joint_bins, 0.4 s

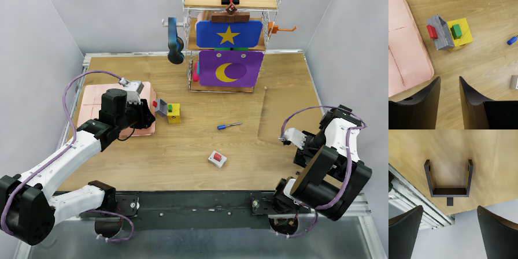R joints -35 70 43 -62 0 -99, 129 -438 74, 0 0 -100, 90 -45 0, 82. L joints -23 62 38 -12 6 -14, 289 158 148, 71 -40 -57, -30 -92 26, 27. Camera -167 -19 861, 49 2 -87, -1 -100 -2

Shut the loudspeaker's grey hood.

128 128 128 128 128 128 254 120 124 100 171 90 80 82
